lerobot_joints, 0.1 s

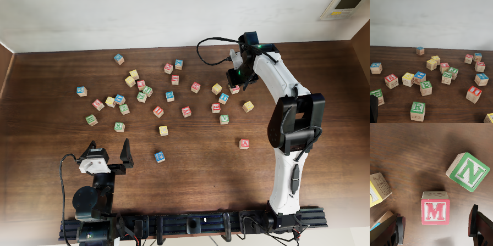R joints 5 136 117 -58 -2 -8, 519 -203 63, 22 5 -97, 24 -97 0, 62. L joints 2 1 0 -5 2 -2, 245 248 185, 99 0 -10, 1 -100 7, 102. Camera 70 25 794, 36 -1 -93, -4 -100 0
{"right_j1.pos": 4.9, "right_j2.pos": 136.4, "right_j3.pos": 116.7, "right_j4.pos": -57.6, "right_j5.pos": -1.5, "right_j6.pos": -8.2, "right_grip.pos": 61, "left_j1.pos": 1.8, "left_j2.pos": 1.0, "left_j3.pos": 0.4, "left_j4.pos": -4.6, "left_j5.pos": 2.2, "left_j6.pos": -2.5, "left_grip.pos": 100}

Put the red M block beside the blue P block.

{"right_j1.pos": 5.0, "right_j2.pos": 137.8, "right_j3.pos": 116.9, "right_j4.pos": -56.1, "right_j5.pos": -1.0, "right_j6.pos": -8.3, "right_grip.pos": 60, "left_j1.pos": 1.8, "left_j2.pos": 1.0, "left_j3.pos": 0.4, "left_j4.pos": -4.6, "left_j5.pos": 2.2, "left_j6.pos": -2.5, "left_grip.pos": 100}
